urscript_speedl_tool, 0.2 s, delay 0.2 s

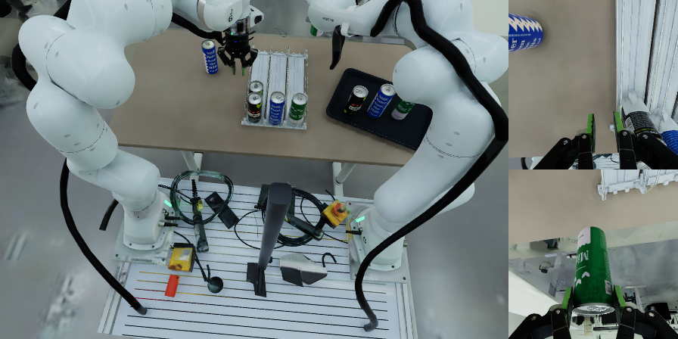R 259 694 1011, 14 83 54, -97 0 25, 53. L -50 775 765, 0 100 -7, 100 -1 -9, 29. Camera 907, 1 90 43, 100 -1 0

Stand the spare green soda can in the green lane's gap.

speedl(in_tool([0.000, 0.000, 0.000, 0.00, 0.00, 0.00]), a=5) # right
rq_move(217) # right
speedl(in_tool([0.000, 0.000, 0.000, 0.00, 0.00, 0.00]), a=5) # left
rq_move(165) # left
